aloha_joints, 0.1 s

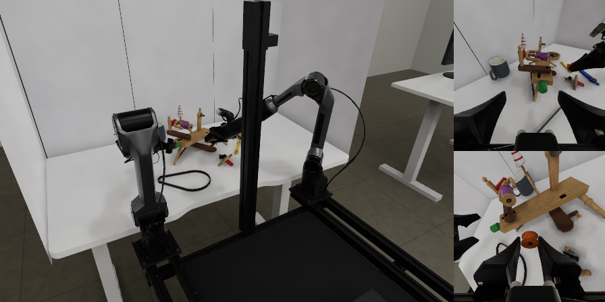R joints 43 89 -42 17 -8 21, 317 -33 111, 63 53 -57, 24 -83 -50, 30. L joints -3 79 -31 76 -42 -48, 331 166 139, 65 -64 -41, -71 -71 -1, 100. Camera -711 420 705, 77 -40 -50, -46 -89 0
[-0.047, 1.371, -0.550, 1.322, -0.726, -0.839, 1.00, 0.757, 1.554, -0.738, 0.298, -0.148, 0.366, 0.30]

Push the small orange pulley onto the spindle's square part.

[-0.047, 1.371, -0.550, 1.322, -0.726, -0.839, 1.00, 0.801, 1.610, -0.734, 0.375, -0.444, -0.042, 0.19]
